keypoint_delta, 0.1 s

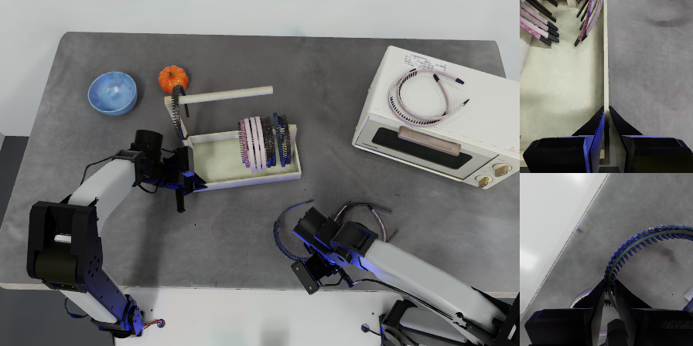R 133 852 145, -5 99 10, -57 -11 82, 11. L -153 895 329, 64 77 8, 13 -1 -99, 5. Camera 929, -1 93 38, 100 1 0

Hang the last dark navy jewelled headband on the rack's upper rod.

R500497502489499509502501491 L500500500499500505501500495
